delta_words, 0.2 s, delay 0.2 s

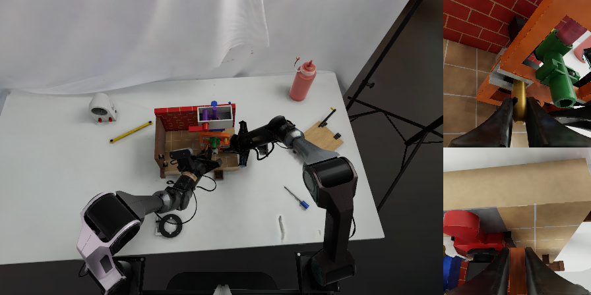R 16 868 401, -71 70 3, -4 0 -100, 13. L -56 842 376, 35 43 83, 85 -52 -9, 11. Camera 940, -1 91 42, 100 1 0

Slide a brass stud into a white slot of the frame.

R left 2 up 1 near 1 tipaway 0 close 13 L right 3 cw 1 open 10
